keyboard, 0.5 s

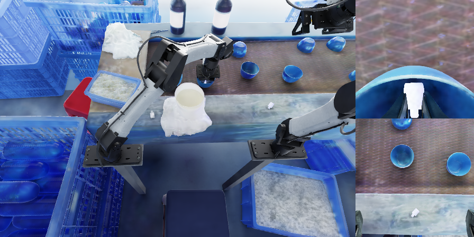R 432 363 539, -3 87 49, 100 0 7, 98. L 153 696 618, -1 98 19, 100 1 2, 16. Camera 688, 2 87 50, 100 -3 0

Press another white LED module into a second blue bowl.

R> d2 f49 s18 k10 e12 j5 x19 L> d4 r19 w4 i1 l1 z15
